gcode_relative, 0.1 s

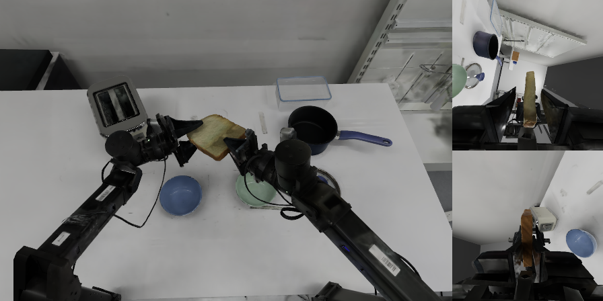R 330 -32 328, 68 68 -26, -19 -18 -97, 14. L 384 35 302, 32 -94 10, 20 18 96, 48. Camera -1 -21 862, 51 -1 -86, -2 -100 0

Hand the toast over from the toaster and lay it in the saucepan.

T1 G91 G1 X0.0 Y0.0 Z0.0 A0.0 B0.0 C0.0 S11.3
T2 G91 G1 X-0.6 Y2.0 Z-0.3 A0.0 B0.0 C0.0 S50.1
